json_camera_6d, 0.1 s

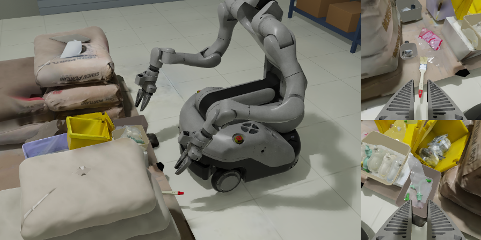R -237 -76 2144, -36 86 37, -66 -52 55, 37. L -12 236 1758, -53 73 44, -8 -56 82, 33. Camera 1320, 0 -83 -56
{"right": {"position": [-0.237, -0.076, 2.144], "rotation": [-0.657, 0.044, -0.752, -0.660, -0.516, 0.546], "gripper": 0.037}, "left": {"position": [-0.012, 0.236, 1.758], "rotation": [-0.846, -0.397, -0.355, -0.082, -0.562, 0.823], "gripper": 0.033}}

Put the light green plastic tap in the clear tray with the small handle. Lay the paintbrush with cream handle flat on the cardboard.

{"done": true}
